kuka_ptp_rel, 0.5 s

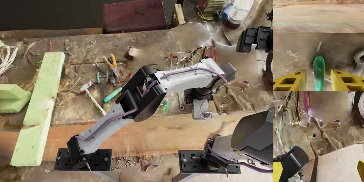R joints -27 78 97 -83 -5 -11, 257 -342 301, 43 -11 -90, -25 -97 0, 94. L joints -63 145 127 -69 -7 112, 242 -205 17, 13 2 -99, -7 100 1, 30. Camera -120 -2 710, 51 5 -86, 2 -100 -4

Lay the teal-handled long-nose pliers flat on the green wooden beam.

R: GRIP(94.4)
L: PTP_REL {A1 -0.32, A2 -3.23, A3 3.06, A4 -5.48, A5 -0.01, A6 -2.02}
L: GRIP(29.9)
